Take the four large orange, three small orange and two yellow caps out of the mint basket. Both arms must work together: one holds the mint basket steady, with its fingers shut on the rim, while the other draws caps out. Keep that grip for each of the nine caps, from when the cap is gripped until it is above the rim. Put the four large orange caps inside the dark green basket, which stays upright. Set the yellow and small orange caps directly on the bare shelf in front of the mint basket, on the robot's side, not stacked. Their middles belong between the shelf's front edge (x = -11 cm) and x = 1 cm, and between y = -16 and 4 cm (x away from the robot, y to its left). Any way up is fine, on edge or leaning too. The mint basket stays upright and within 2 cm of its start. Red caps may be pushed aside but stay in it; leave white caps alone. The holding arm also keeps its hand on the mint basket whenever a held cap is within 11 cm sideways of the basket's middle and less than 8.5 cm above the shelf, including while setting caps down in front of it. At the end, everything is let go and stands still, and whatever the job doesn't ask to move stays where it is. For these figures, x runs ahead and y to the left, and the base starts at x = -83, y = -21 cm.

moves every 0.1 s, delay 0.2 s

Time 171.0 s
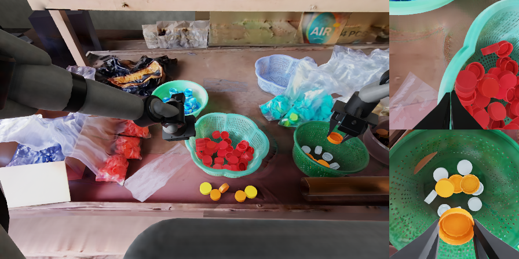C546 R605609347490599489423499564035e614527275 L496622362532583546595470488001e440525295

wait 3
R497505500500507501500
R495511501499514503500
R491515499498518505500
R489515499498518506500
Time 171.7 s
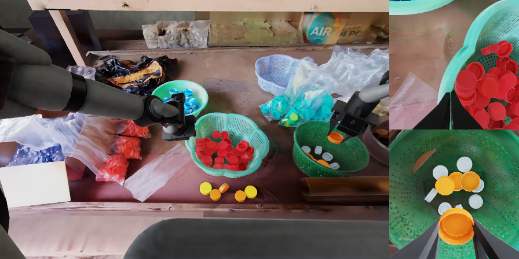C546 R606610348490599490427499568035e614527275 L496622362532583546595470488001e440525295

R489515499499518506500
R490515499499518506500
R490518498499518506500
R490520499499518505500
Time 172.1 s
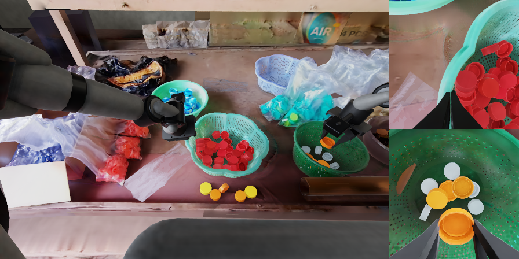C546 R603617348481598493447496585035e615528274 L496622362532583546595470488001e440525295

R490521498499512504500
R491518498499506503500
R492515499499503502500
R492512500
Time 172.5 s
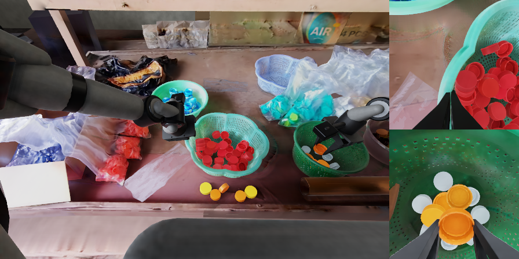C546 R601625347475597496464494593035e615531273 L496622362532583546595470488001e440525295

R495511499499502501500
R497508499
R497508500
R497508500
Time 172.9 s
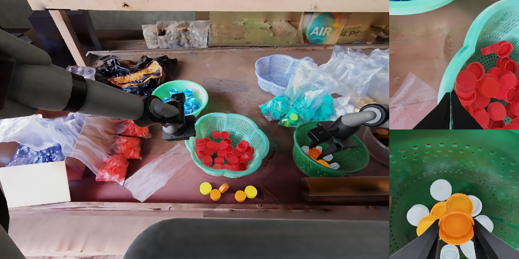C546 R599629347473596496466494594035e615533274 L496622362532583546595470488001e440525295

R498509500
R498507500
R498504500500501500514
R499501500500501500510
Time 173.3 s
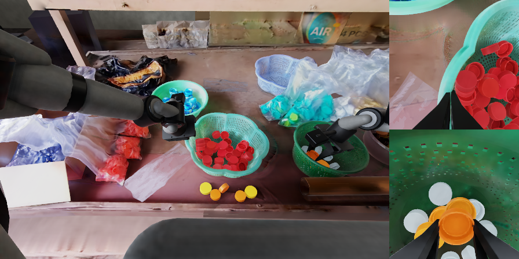C546 R598632347473596496467495594035e615535275 L496622362532583546595470488001e440525295

R500501500500501500506
hold
hold
hold
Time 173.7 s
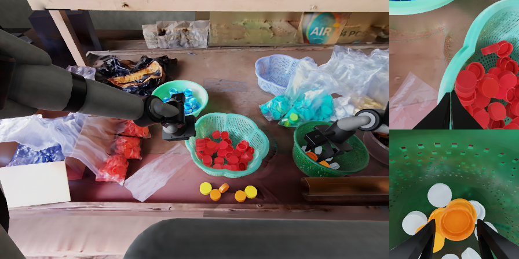C546 R598632347472596496467494594045e615535275 L496622362532583546595470488001e440525295

hold
hold
hold
hold
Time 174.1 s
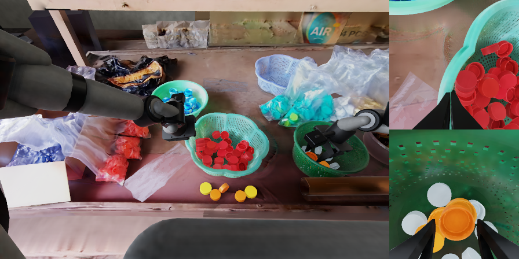C546 R598633347473596496467494594045e615535275 L496622362532583546595470488001e440525295

R502489500 L500499500500500500538
R505479500 L500499500500500500538
R505468500 L500499500500500500526
R505460501 L500499500500500500506
R503457502 L497490495
R502458501 L494482490
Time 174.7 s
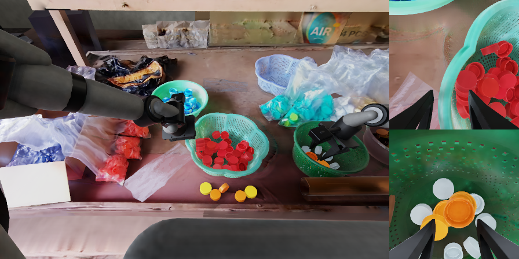C546 R600626347473596496468495595045e615531273 L496622362532583546595470488037e439524295

R502458500 L490469488
R502457500 L486464486
R501472500 L488470489
R499488499 L491480493
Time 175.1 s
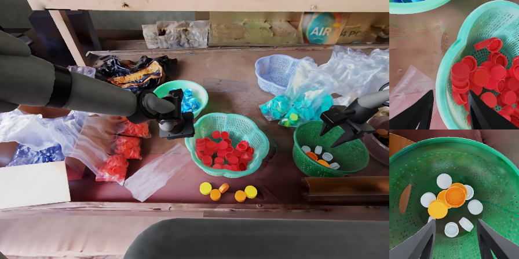C546 R601611347473596496468495595045e616524270 L495614358533583545594469487037e437519291

R496496498 L494487494
R495498498 L495491494
R496498498 L496491496
R497498498 L496492496
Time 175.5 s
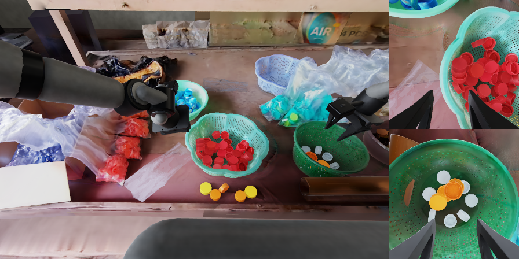C546 R602606348474596497469494595045e616521268 L492607356533583546594469488037e434513286

R497498498 L497492495
R499498499 L497493495
L497493496e502490495
L498496497e503492497
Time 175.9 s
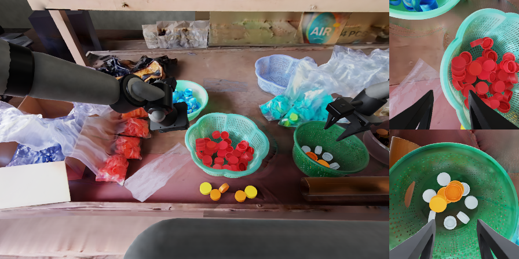C546 R602606348473596497468494594045e616521268 L492604355533582546594469488037e433511284

L500497499
L503498500
L502498500
L502498500
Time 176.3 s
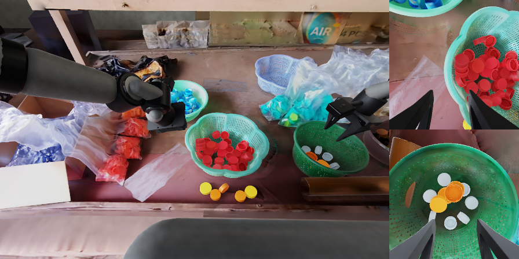C546 R602606348473596496468494594045e616521268 L490603354531583546595471489037e433510282

L502498501
L501498501
L501498500
hold
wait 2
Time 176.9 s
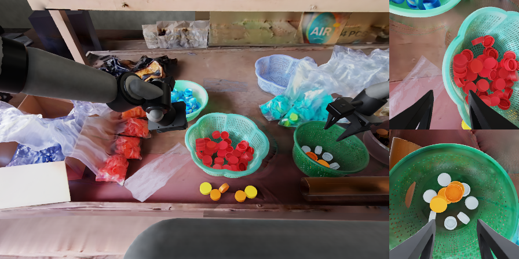C546 R602606348473596496468494594045e616521268 L490603354532583546595470488037e434509282

hold
hold
hold
hold
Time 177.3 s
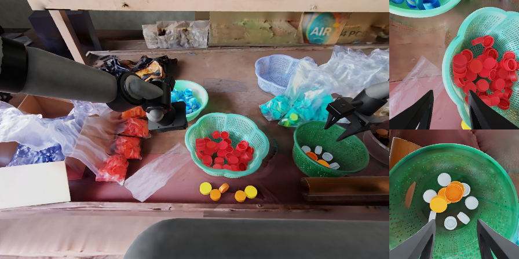C546 R602606348473596496468494594045e616521268 L491603354532583546595470488037e434509282

hold
hold
hold
hold
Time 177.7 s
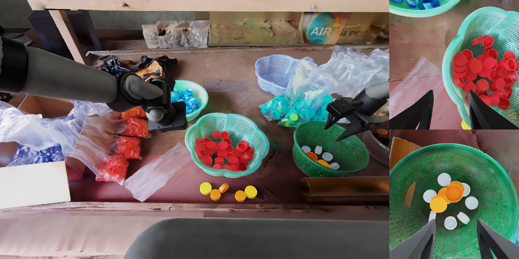C546 R602606348473596496468494594045e616521268 L491603354532583546595470488037e434509282

hold
hold
hold
hold
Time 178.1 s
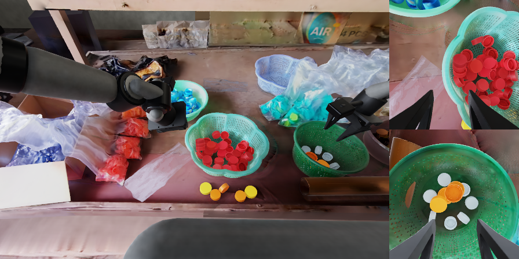C546 R602606348473596496468494594045e616521268 L491603354532583546595470488037e434509282

done
